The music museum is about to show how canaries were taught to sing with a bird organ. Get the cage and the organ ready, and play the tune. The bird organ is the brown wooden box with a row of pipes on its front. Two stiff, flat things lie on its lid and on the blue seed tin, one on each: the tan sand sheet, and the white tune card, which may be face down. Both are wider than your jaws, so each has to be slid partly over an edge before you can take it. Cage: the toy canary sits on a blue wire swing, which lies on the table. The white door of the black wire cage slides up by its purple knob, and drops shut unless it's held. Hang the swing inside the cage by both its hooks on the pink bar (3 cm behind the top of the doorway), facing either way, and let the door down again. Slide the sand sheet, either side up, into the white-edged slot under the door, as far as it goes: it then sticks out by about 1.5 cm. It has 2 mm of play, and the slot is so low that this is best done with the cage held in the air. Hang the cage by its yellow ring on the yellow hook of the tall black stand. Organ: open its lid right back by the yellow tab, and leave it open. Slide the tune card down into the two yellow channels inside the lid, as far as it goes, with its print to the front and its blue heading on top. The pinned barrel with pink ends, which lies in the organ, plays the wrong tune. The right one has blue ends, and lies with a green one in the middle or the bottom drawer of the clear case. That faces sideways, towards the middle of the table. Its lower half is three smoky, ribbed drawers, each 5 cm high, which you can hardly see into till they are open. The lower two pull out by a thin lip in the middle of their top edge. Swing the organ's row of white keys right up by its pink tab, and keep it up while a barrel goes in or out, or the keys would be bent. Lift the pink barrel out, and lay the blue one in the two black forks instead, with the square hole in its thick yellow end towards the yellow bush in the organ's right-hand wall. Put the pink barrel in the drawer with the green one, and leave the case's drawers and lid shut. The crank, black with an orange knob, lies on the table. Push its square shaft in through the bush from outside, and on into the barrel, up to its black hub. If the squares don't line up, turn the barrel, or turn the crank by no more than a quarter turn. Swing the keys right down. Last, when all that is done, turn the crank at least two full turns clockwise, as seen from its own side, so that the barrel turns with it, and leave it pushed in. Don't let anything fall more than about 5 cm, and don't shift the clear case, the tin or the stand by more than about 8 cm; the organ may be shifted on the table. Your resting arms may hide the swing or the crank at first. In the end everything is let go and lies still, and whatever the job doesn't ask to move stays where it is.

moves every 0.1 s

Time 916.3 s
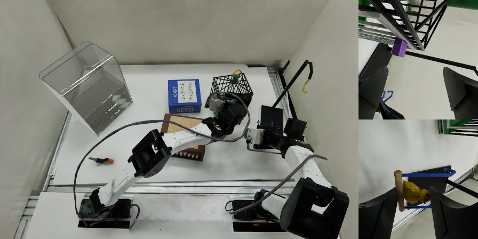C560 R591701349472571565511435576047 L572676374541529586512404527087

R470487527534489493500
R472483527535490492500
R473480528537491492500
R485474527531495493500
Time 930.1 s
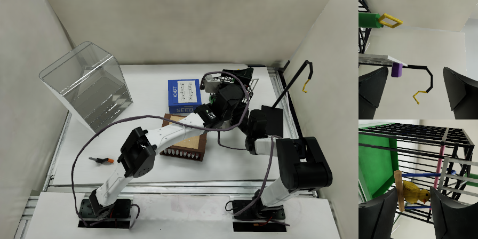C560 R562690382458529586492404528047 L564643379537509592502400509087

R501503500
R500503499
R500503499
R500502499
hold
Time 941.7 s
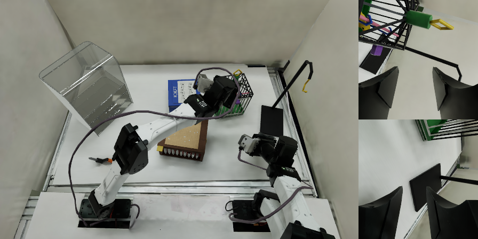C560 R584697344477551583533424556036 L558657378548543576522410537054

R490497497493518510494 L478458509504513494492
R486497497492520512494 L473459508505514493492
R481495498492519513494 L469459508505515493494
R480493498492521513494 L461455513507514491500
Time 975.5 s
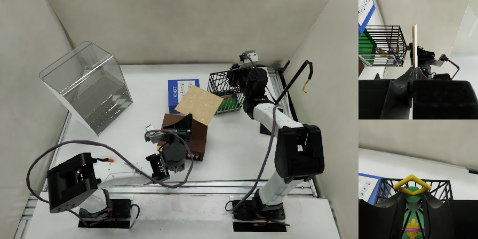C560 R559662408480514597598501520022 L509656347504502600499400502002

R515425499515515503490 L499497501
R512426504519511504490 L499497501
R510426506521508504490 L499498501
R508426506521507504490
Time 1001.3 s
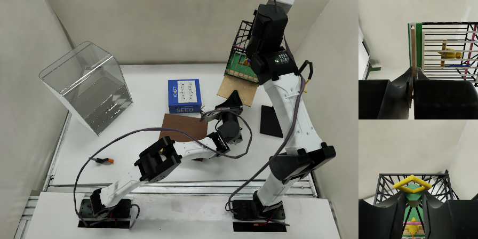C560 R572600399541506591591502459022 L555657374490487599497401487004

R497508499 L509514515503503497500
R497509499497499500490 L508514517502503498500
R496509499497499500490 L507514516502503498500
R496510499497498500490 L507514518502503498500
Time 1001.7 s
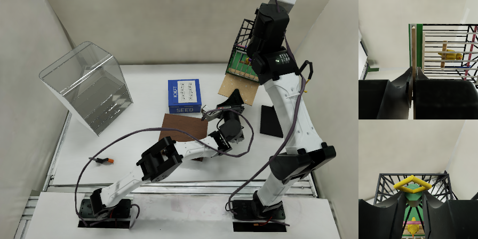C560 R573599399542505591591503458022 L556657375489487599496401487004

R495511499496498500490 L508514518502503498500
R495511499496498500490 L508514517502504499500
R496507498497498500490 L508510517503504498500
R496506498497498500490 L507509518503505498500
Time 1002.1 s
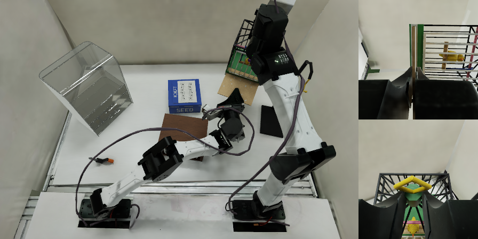C560 R573600399542505590590503457022 L557658377488488598496401487004

R496506498497498500490 L508509516503505498500
R496506498497498500490 L507509514504505498500
R496505499497498500490 L507508513504505498500
R497503499 L506508512504505498500
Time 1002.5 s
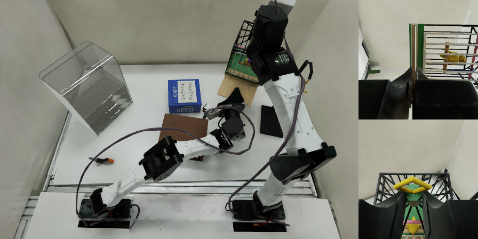C560 R573601399542507590591503458022 L557658378487488598497401488004

R497503500 L506507512504505498500
R497501500 L505506512504505498500
R498500500 L505505511504505498500
L505503508504505498500
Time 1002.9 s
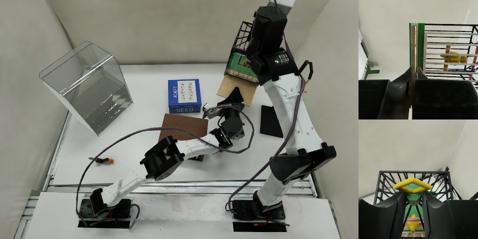C560 R572602399540509591591503459022 L558660380488487598495401486004

R500497500 L504502504503504499500
R502496500 L504500500502503499500
R503495500 L503499498
R502495500 L502499498
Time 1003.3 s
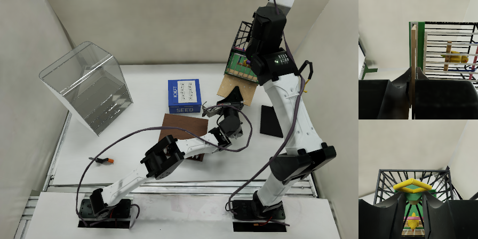C560 R571602398540510591591502460022 L558660382491485598494401484004

R502495501 L502499498
R502496501 L501500498
R502497502 L500500498
R502499502 L500501498
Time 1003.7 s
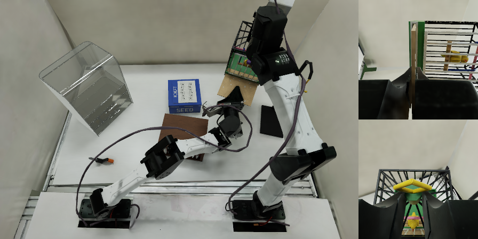C560 R571602398540510591592502460022 L559660382492485598493402484004

R502499502 L500501498
R501499502 L500501498
R501499502
R501499502
R501499502
R501499502
R501499502
R501499502
R501499502
L499503500501499500505
L499504501503499500500
L499504502505499500500
R502497500 L499503502506499499500
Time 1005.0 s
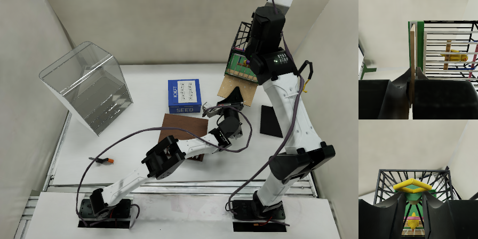C560 R571603399540510591592501460022 L559661382491483598493402482003

R502496499 L499502502506500499500
R502495498 L499502503506500500500
R502495498 L499500503504500501500
R502495498 L499499503
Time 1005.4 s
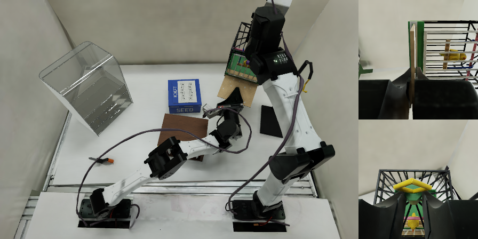C560 R571603399540510591592501460022 L559662381491479597491403478003

R502495498 L499498503
R502495498 L499498503
R502496498 L499499503
R502496498 L500499503
R501496498 L499498503
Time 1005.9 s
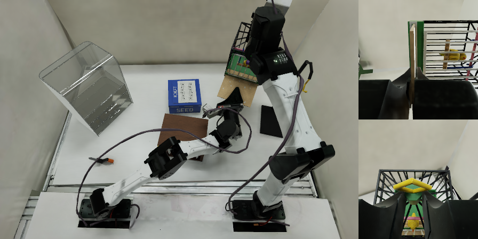C560 R571603399540510591592501460022 L559661382491479597492403478003

R501496498 L500498503
R501497498 L500499502
R501497498
R501499498
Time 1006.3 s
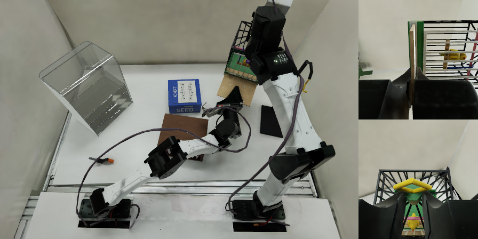C560 R571602399540509591592502460022 L558661382491478597493403477003

L502501499
L502502499
L502502499
L502502500
L501503500
L501495496496500500490
L501487493494500500497
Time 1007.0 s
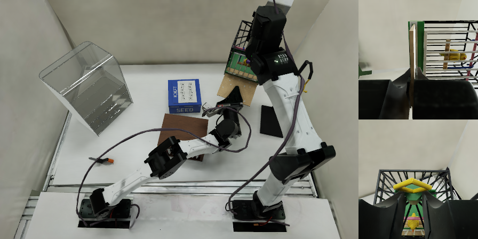C560 R571602399540509591592502460022 L559661382491478597492403477003

L501487493492500501498
L499487493491500502498
R499498501 L495485492490499502498
R499497501 L492485490490498502498
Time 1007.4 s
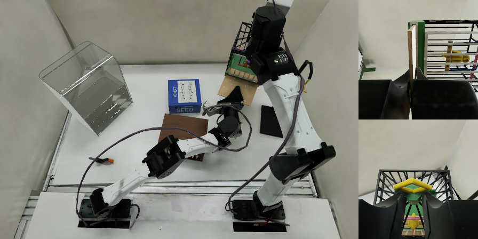C560 R571603398541510591591501459022 L559661383494483598494402482002

R499498501 L491485487491497502498
R499498501 L489485485491496502498
R498498501 L488485482492496501498
R498498501 L487486480492495502498
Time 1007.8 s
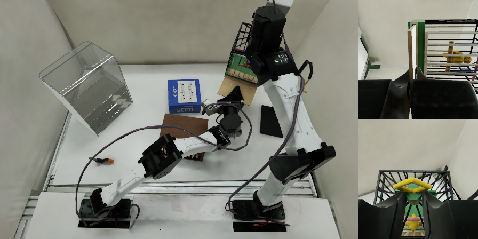C560 R571603398541510591591501459022 L559660381495488599497401488002

R499498501 L487486479492495502498
R499498501 L487486479492495502498
R499498501 L486486479492495502498
R499498501 L486486478492495502498
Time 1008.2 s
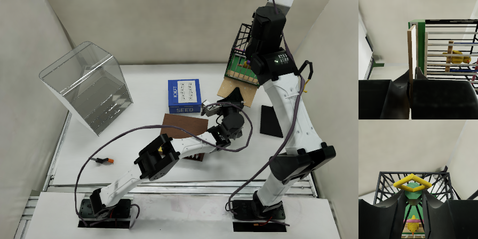C560 R572603398541510591591501459022 L558659379495493600498400493002

L485487478492494503498
L484487478492494503498
L483487478492494503498
L483488477492494504498
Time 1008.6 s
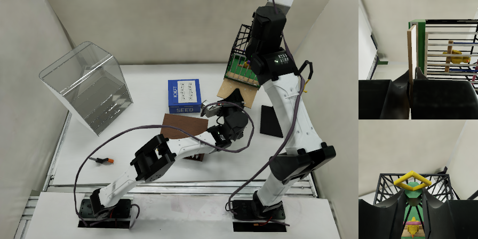C560 R572602398541510591591500459022 L557657376495498600500400498002

L482487478493494504498
L481486478493494503498
L481484479496494502498
L481481479498494500498
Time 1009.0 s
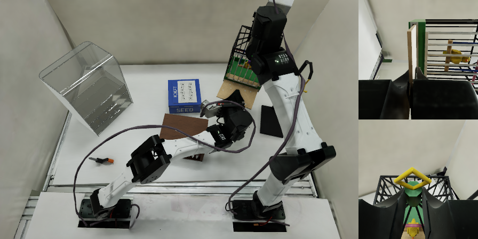C560 R572602398541509591591500459022 L556656374496503600502400503002

L484488482500494500498
L486493484501494500498
L488497485502493500498
L488500486502493501498
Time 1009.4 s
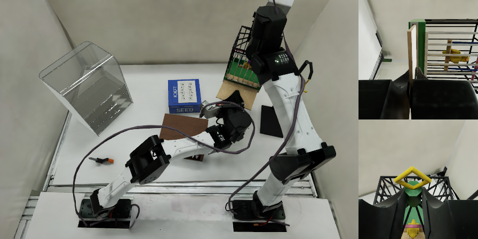C560 R572602398541509591591500459022 L556656373496502600502400502002

L489502487502493501498
L490504487502493501498
L491507487501493502498
L492506488502494501498
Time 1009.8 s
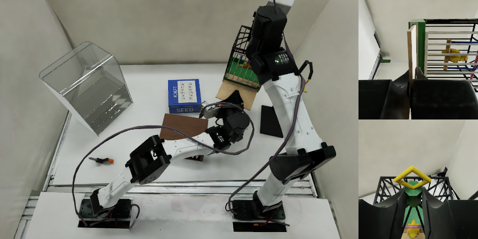C560 R572602398541509591591501459022 L555655373496500600502400500002

L493505489502495500498
R499502500 L493505489502496500498
R499503500 L494506489501496500498
R499503500 L495507489500496500498
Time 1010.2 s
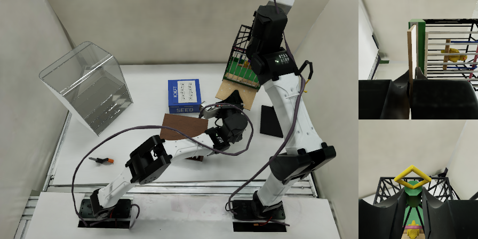C560 R572601398541508591591502459022 L555655373496498600502400498002

R499503500 L495507489500496500498
R499503500 L495507489500496500498
R499503500 L495507489500496500498
R500503500 L495506491500496500498
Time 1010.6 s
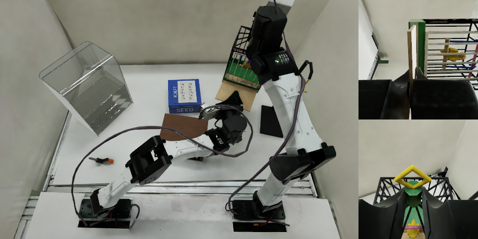C560 R572602398541509591591501459022 L555656372495497600501400497002

L495504493499496500498
L495503496499497501498
R500498501 L496502500499497502498
R501497501 L496502502
